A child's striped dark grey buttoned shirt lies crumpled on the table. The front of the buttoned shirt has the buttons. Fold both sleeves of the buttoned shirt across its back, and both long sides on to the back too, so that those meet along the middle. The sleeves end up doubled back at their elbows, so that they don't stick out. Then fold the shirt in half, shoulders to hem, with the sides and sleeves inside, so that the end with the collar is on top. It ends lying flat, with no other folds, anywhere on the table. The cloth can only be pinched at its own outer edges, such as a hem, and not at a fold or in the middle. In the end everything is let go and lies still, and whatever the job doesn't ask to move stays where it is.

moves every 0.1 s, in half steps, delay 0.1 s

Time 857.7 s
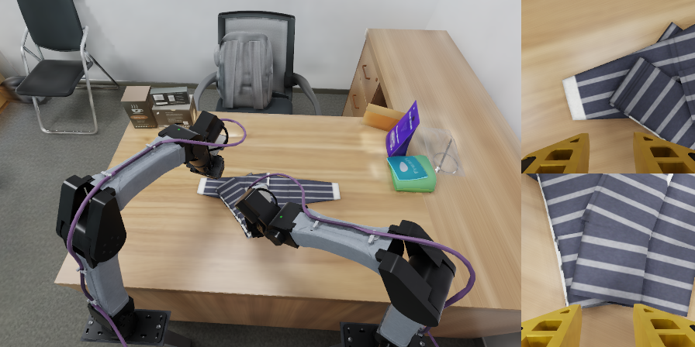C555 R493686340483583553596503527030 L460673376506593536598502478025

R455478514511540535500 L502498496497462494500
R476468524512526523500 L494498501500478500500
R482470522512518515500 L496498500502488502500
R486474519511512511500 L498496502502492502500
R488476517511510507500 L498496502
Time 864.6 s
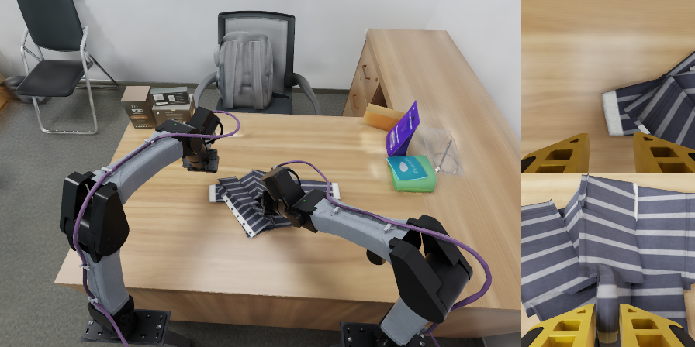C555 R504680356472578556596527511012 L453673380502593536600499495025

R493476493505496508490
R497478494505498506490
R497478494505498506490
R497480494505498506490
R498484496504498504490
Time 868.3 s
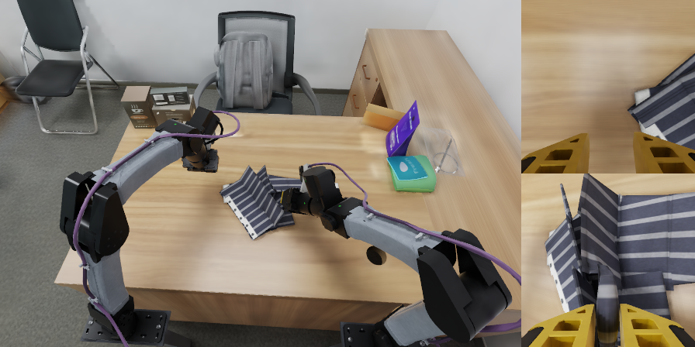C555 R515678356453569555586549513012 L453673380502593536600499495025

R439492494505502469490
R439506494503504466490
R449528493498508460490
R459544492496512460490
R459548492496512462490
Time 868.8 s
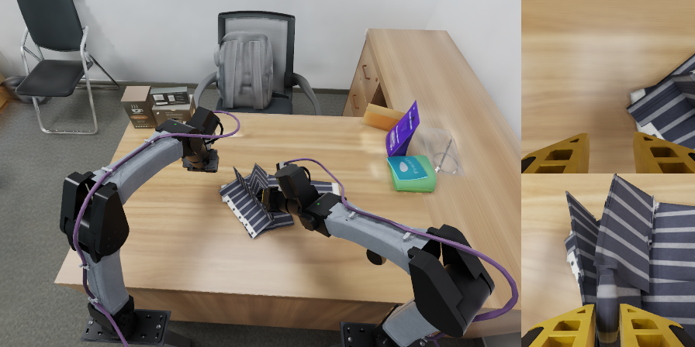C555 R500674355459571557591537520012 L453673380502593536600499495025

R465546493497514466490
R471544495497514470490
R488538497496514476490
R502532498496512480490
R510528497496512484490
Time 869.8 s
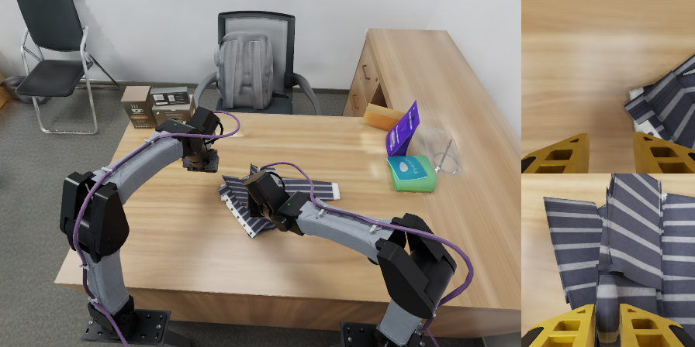C555 R493679354472576559596523516012 L453673380502593536600499495025

R504508498
hold
hold
hold
hold
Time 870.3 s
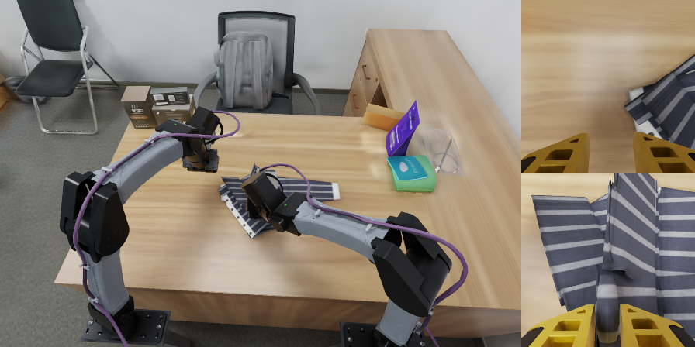C555 R494680354475577559597521514012 L453673380502593536600499495025

hold
hold
hold
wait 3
L518504504500528502495
L537510508498556504495
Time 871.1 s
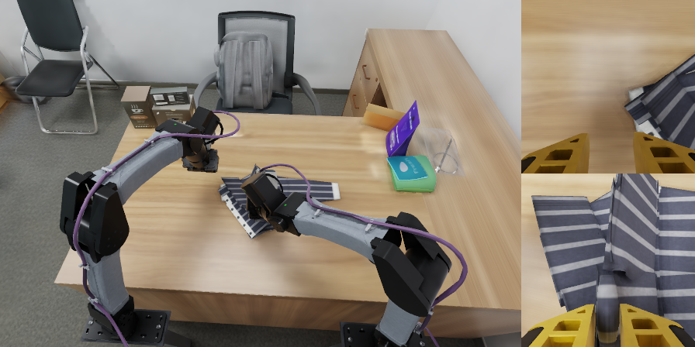C555 R494680354475577559597521514012 L453673380503593536600500493024

L554516515501578506500
L566520520503590506500
L575530527507596505500
L577538529509600505500
L579544526512602503500
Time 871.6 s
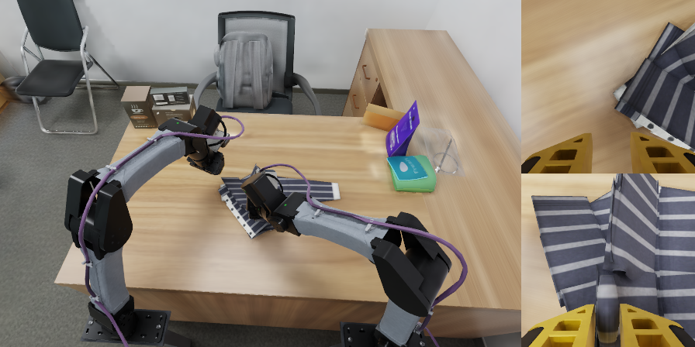C555 R494680354475577559597521514012 L461675382516594531586503449021

L583546526514604503500
L587546526518604500500
L589550526522604498500
L585548522522596496500
L580544518522588494500
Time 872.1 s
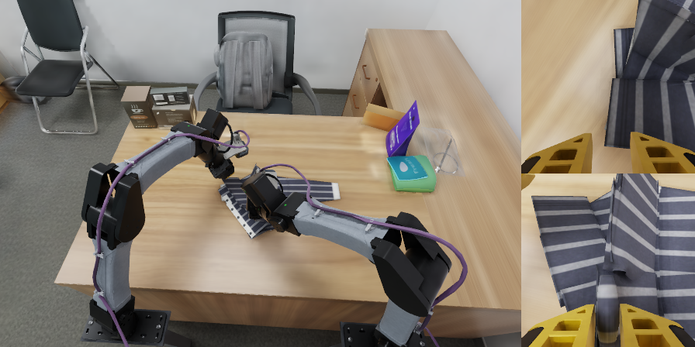C555 R494680354475577559597521514012 L472683385530592525544509411021

L564530516518562494500
L549518511514540495500
L539512508508524495500
L535512505504516496500
L530514503502512496500
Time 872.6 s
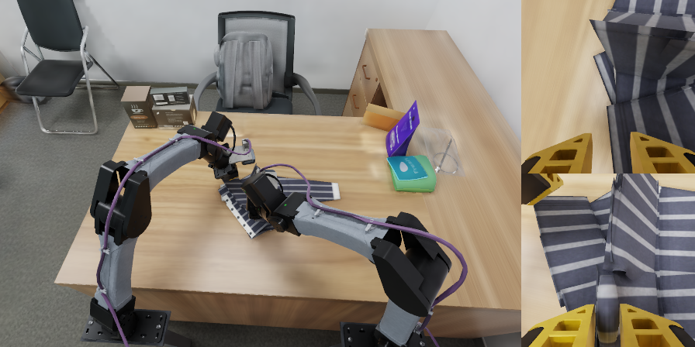C555 R494680354475577559597521514012 L476685386536590523524515404021

L530514503502512496500
L526514503500508496500
L516510502
L506504501
hold
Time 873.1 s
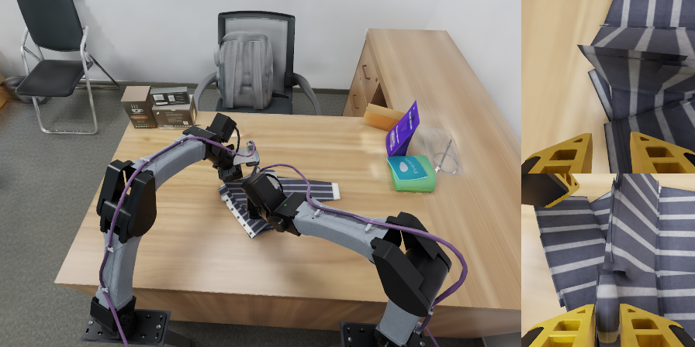C555 R494680354475577559597521514012 L480687387539590521519515403021

hold
hold
L505516506500494500500
L509530509500492500500
L513542511500488500500
L513548507498486502500
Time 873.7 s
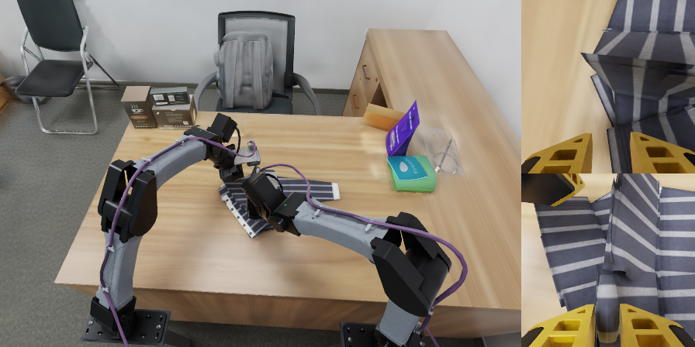C555 R494680354474577559597521514012 L482689388540589523520516403021

L509546505498486502500
L500540502498486504500
L492542501497486506500
L488544499495488507500
L488546497495488509500
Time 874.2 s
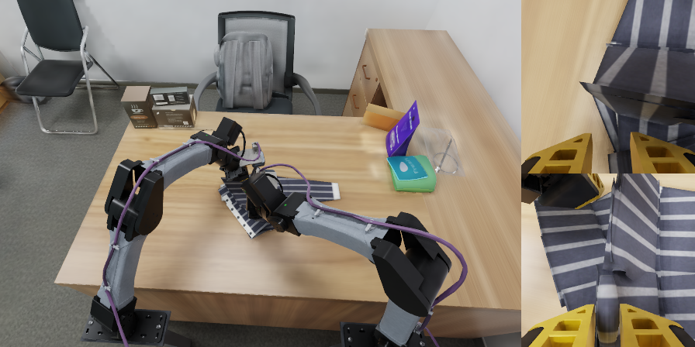C555 R494680354474577559597521514012 L485692390542587525522517404021

L487548495495490509500
L487544493495490509500
L485540493495490509500
L485534491495490509500
L483532492495492509500
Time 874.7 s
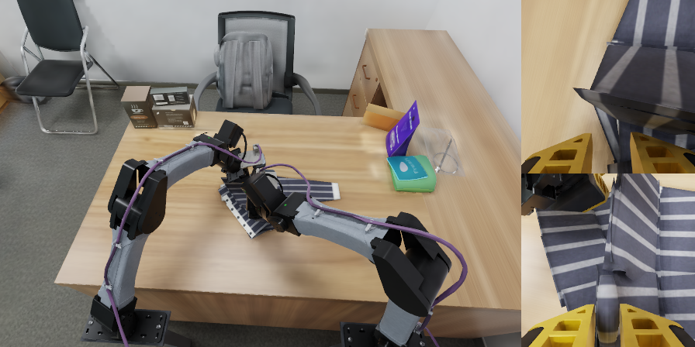C555 R494680354474577559597521514012 L486695390542587525523517404021

L483530492495492509500
L483530492495492509500
L485526491495492507500
L491516495496494504500
L496506498
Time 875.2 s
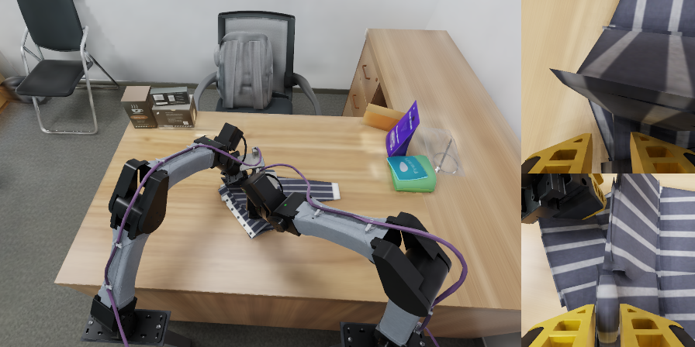C555 R494680354474577559597521514012 L483698389538589524525515405021

hold
hold
L500498500500500500479
L500498500500500500479
L500498500500500500489
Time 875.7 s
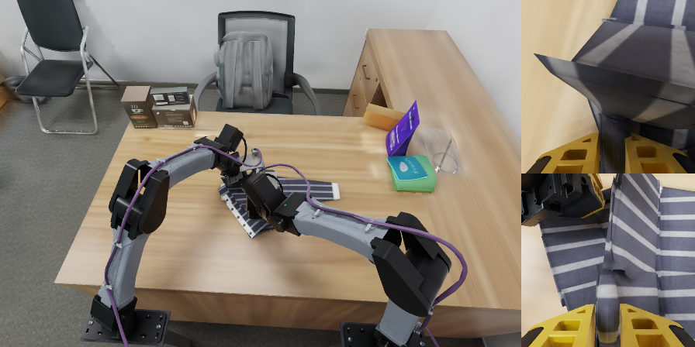C555 R494680354474577559597521514012 L483699389537589525526515405011

L502500500500502500489
L502500500500502500489
hold
hold
hold
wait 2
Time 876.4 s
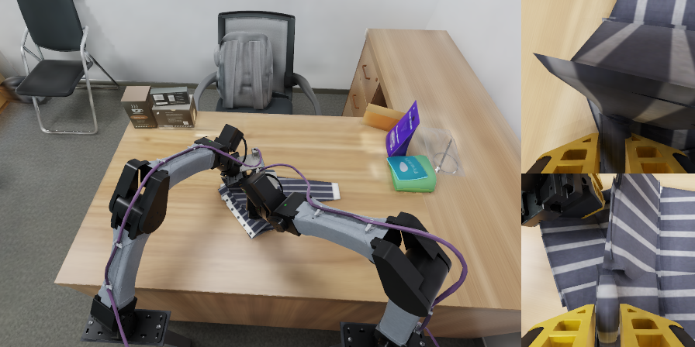C555 R494680354474577559597521514012 L483699389537590525526515405011

hold
L500496500
L500496500
hold
L500496500
L500496500
R500500500500500500520
R500500500500500500520
R500500500500500500516
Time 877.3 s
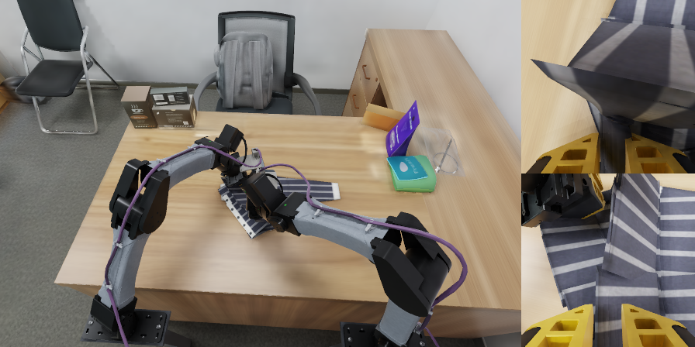C555 R494680354474577559597521514029 L483699389537590525526515405011

L500496500
hold
hold
hold
hold
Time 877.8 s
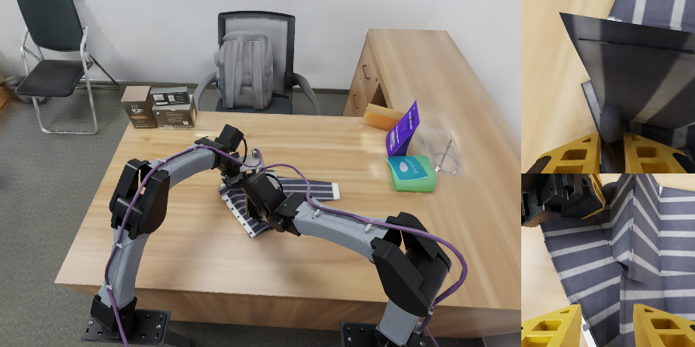C555 R494680354474577559597521514030 L483699389537590525526516405011

R510466479
R520432458
R560418474495504492508
R598408498494510484508
R629422526490514477500 L502488502503502490490
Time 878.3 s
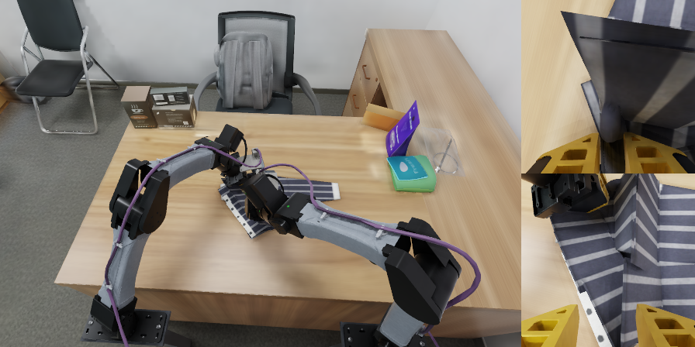C555 R497672350475578558597520515037 L483699389537590525526516405011

R650442538485514471500 L504480504504506482490
R658464531479512468500 L507468505507510471490
R655474521477508468500 L509454507512514461490
R650484518475504470500 L509436513518516454490
R646496516473502472500 L514428517519518452490
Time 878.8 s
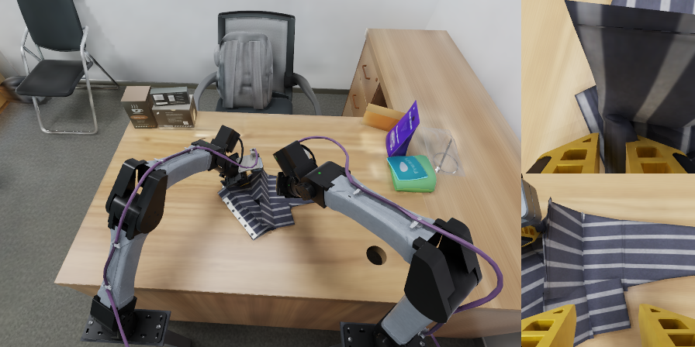C555 R523666362494585553600506501037 L484698388550584522522513403011

R640518517474502476500 L522422520525520451490
R634538515472502479500 L528416521527520451490
R626560516468500481500 L526416520528518453490
R622570516466500483500 L524418518528518457490
R606562514471500487500 L515430515523512468490
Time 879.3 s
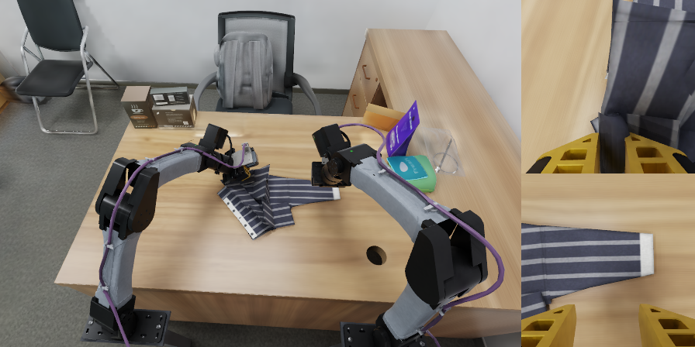C555 R549673369507591541600495495037 L488691391570567523516516403011

R592552511475498490500 L509442509518508478490
R556528501483496494500 L503450508515504485490
R529510493488496497500 L499458506513502489490
R513498489492496499500 L496460504511502491490
R509496489492496499500 L494462505511500491490
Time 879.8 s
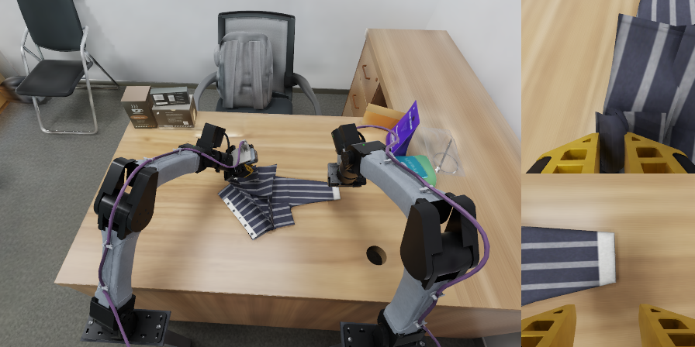C555 R560680372510594534599491495037 L490688391575562523514519403011

R511498487492498499500 L495466507509500493490
R511498487492498499500 L497476506508500495490
R511502487492500499500 L500492504
R511502489494500499500
R507502493 L500508498
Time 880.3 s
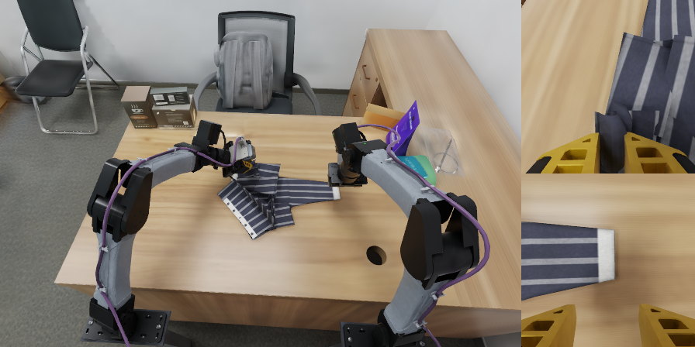C555 R560679371510594531599490496037 L489682392578557526515523404011

R504500496 L500508496
L500508496
L500506498
hold
hold
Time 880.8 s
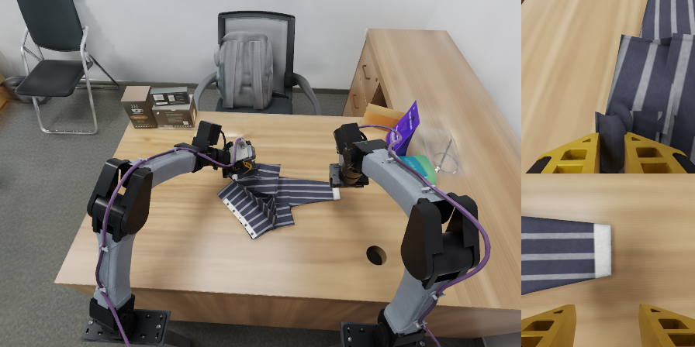C555 R561679370511595530599490497037 L489683392577558526515523404011

hold
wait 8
L504488502500502502490
L506472503500502504490
L513450507503504508490
L515430511505504510490
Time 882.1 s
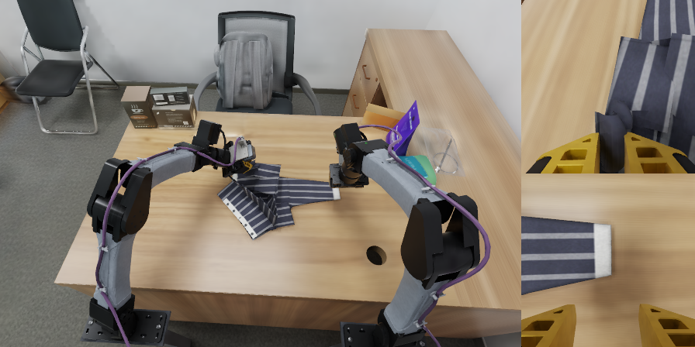C555 R561679370511595530599490497037 L490680393577558526514524404011

L511426505508500523490
L507434491508496539490
L502440478509492551490
L495438472511488555490
L481434470513486553490
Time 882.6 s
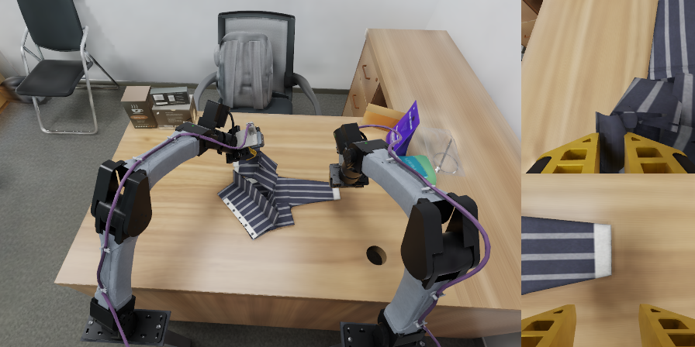C555 R561679370511595530599490497037 L494666394567568531509534406011

L467432469515484551490
L455432470516486545490
L449430471516486539490
L439434474517490530490
L433434476516494523490
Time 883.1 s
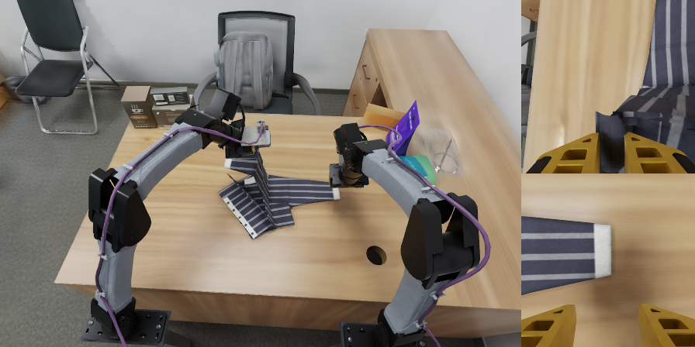C555 R561679370511595530599490497037 L490656389548578540504544410011

L436440478516496517490
L438456478512498515490
L451480489505496512490
L462496498501494510490
L472506501499494510490
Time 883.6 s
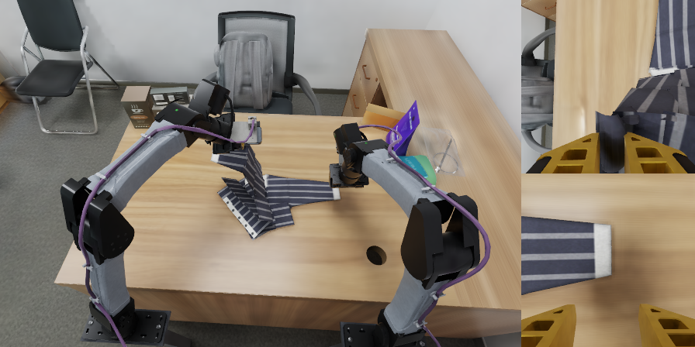C555 R561679370511595530599490497037 L484646386546576546501551414011

L478506498499494508490
L478506498499494508490
L480504498499494508490
L482502500501496506490
L486498499
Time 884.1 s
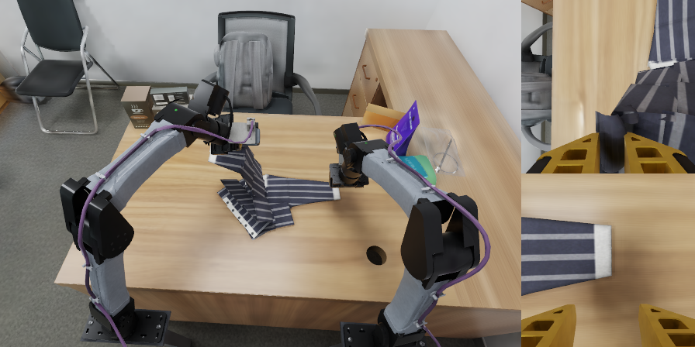C555 R561679370511595531599490497037 L482647386543578546500551414011

L490494501
L496492500
L500494500
L502496500
hold
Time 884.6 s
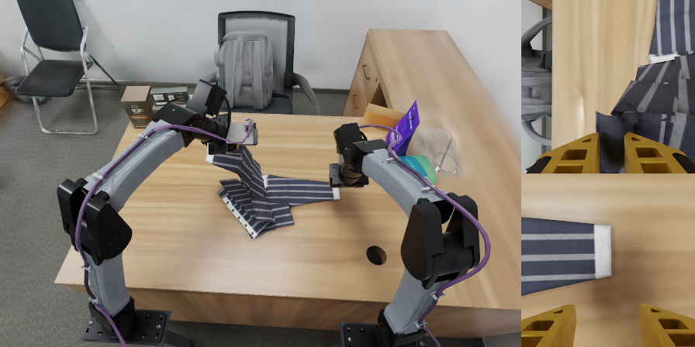C555 R561679370511595531599490497037 L481647386542578547501551414011

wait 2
L488490499
L474482497502500502490
L453472494504502504490
L439466490504504504490
L431474489503504506490
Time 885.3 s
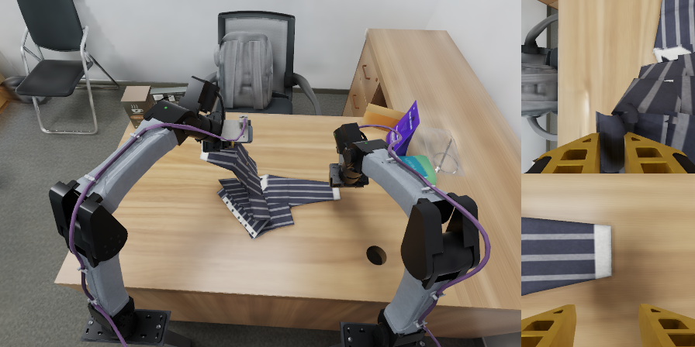C555 R561679370511595531599490497037 L474642386540577550501554416011

L430486487499504506490
L434502484497502506490
L436512484495502507490
L444516485495502507490
L453512489494504505490
